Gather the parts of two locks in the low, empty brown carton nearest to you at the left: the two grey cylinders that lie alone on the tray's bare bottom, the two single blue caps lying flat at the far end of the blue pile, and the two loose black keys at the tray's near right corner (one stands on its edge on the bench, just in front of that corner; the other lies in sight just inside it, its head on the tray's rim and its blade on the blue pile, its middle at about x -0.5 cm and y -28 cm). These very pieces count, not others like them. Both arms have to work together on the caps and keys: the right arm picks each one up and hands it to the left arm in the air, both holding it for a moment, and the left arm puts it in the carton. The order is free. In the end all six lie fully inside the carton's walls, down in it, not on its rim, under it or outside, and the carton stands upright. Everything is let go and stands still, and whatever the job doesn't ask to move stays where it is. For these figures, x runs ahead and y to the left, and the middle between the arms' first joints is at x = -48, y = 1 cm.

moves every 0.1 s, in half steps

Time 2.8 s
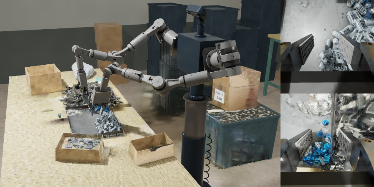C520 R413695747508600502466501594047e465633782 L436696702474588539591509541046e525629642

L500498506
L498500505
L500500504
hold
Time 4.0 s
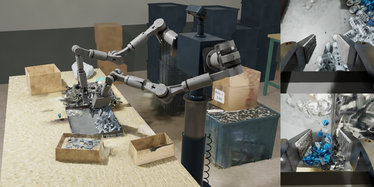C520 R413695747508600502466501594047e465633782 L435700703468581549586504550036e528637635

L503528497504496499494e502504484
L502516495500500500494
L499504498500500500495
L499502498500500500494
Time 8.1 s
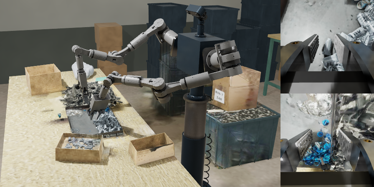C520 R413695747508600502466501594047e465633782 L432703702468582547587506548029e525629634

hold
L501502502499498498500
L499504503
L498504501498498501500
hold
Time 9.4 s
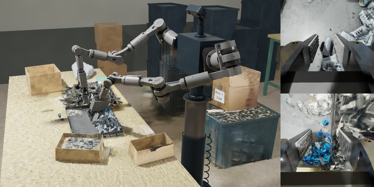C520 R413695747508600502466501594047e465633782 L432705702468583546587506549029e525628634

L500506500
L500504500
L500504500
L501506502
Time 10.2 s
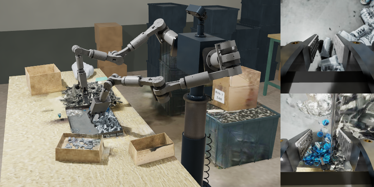C520 R413695747508600502466501594047e465633782 L432707703468582547587506549029e524628635

L499504498
L500506500
L500506500
L500500500
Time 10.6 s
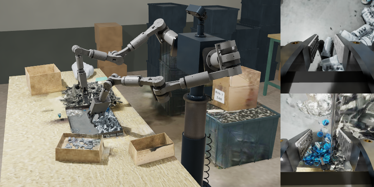C520 R413695747508600502466501594047e465633782 L431707703468582546587506550029e524627635

hold
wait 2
L500498500500500500495
L500498500500500500495
L500500500500500500494
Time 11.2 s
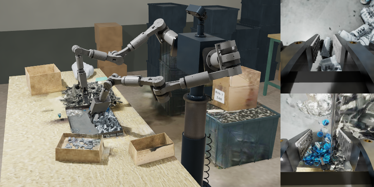C520 R413695747508600502466501594047e465633782 L432707703468583546587506549024e524627635

L500500500500500500494
L500500500500500500494
L500500500500500500494
L500500500500500500494
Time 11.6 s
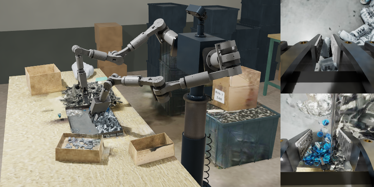C520 R413695747508600502466501594047e465633782 L432707703468583546587506549015e524627635

L500500500500500500495
L496490501500500500495
L491480504500500500495
L491458493500500500495
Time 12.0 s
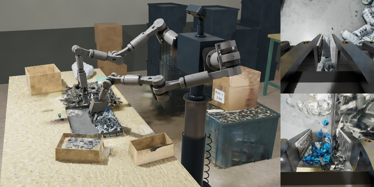C520 R413695747508600502466501594047e465633782 L431705703468583546587506549012e524626634

L495438487500500500495
L503426452501500502507
L511422425
L518436392
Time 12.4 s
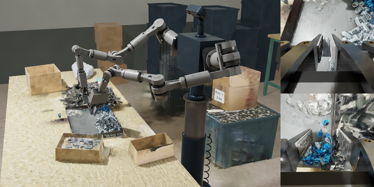C520 R413695747508600502466501594047e465633782 L432690692467582546587507549012e524621617

L527450376
L539470369499488498500
L550484375501478497500
L569498385500464496500
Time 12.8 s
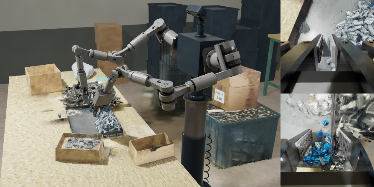C520 R413695747508600502466501594047e465633782 L442683667463583542580505560012e532621591

L578502392500452494500
L586504402500448494500e577530412
L589506403500444494500e576538430
L591506409502442493500
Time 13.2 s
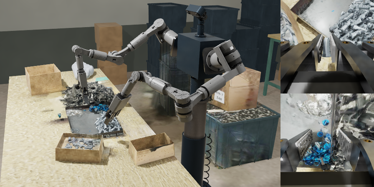C520 R413695747508600502466501594047e465633782 L460685645454585524549502587012e548626573

L588504407502442493500
L589504409502442493500
L589506409502442493500
L589506409502442493500e552542484
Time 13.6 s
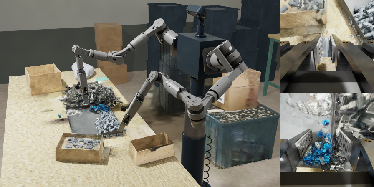C520 R413695747508600502466501594047e465633782 L478685625451587503506500600012e560630565

L589508409501442491500e551548493
L588510418502444493500
L585508420502446493500
L569508434502456493500
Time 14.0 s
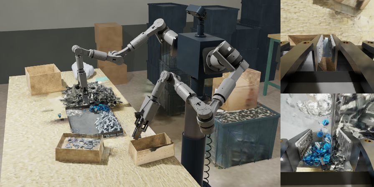C520 R413695747508600502466501594047e465633782 L496687607459590485465500594012e569636563

L552506447500466496500e529532504
L527502475499482498500e518528508
L507502497
hold
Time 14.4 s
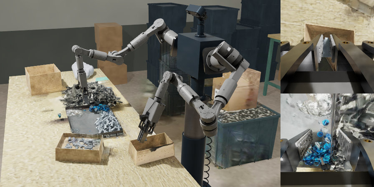C520 R413695747508600502466501594047e465633782 L501688602462590480454501589012e572640563

hold
hold
L499516503
L497532503
L497554503
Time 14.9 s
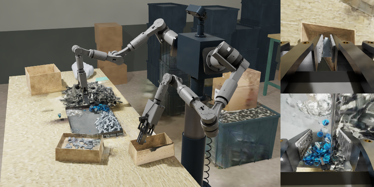C520 R413695747508600502466501594047e465633782 L500692602462590480454500589012e573642564

L497568503e533544517
L501566502e534546521
L503556503
L504540500
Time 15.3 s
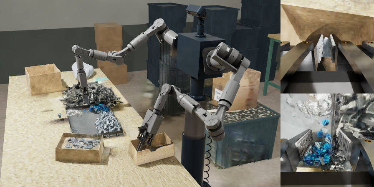C520 R413695747508600502466501594047e465633782 L500704603462590480454500589012e578649567

L502526499
L502512499500500500514
L502502499500500500511e509510505
L500500500500500500509e507510506
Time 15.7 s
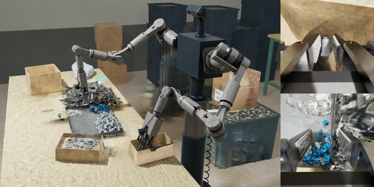C520 R413695747508600502466501594047e465633782 L500706603462590480455500589021e580650568

hold
hold
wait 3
L500476500
L500454500
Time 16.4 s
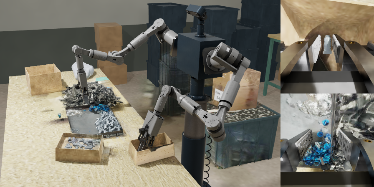C520 R413695747508600502466501594047e465633782 L501704603463591480455501589022e578650568

L495424504
L493402509501502502500
L470416540501508504500e432496535
L455440567501512502500e420508559
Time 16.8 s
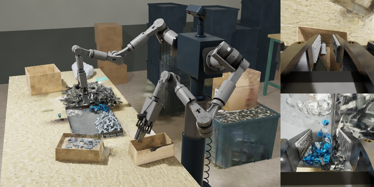C520 R413695747508600502466501594047e465633782 L497687607462590481457501590022e567647572

L439470603503518501500
L426488619501522502500
L425498628500524500500
L425498628500524500500e428504597
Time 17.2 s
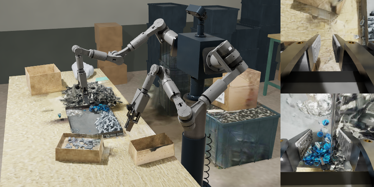C520 R413695747508600502466501594047e465633782 L483685632459590488472500596022e550646588

L427500625501522502500e438504599
L428506629501522502500
L427510625500522500508
L426512623500522500508
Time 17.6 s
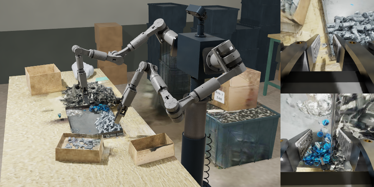C520 R413695747508600502466501594047e465633782 L467687658457590495488499599025e538644607

L428512623500520500507
L428512623498520501500
L428512623499522503500
L428514623501522502500
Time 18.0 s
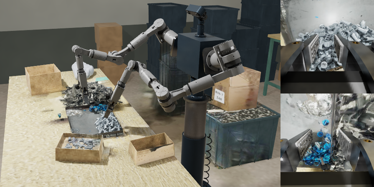C520 R413695747508600502466501594047e465633782 L451690684456590502504499600028e529637626

L429514620500520500500
L429514620498520501500
L444528599498518501500
L459542576500512500500e488430578
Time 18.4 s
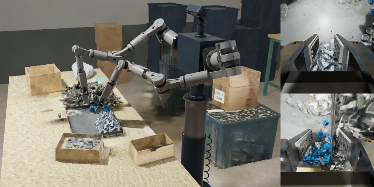C520 R413695747508600502466501594047e465633782 L438696708458590510518498598028e525627648

L476548537e488444541
L480540499495502504500
L495526498
L499506496
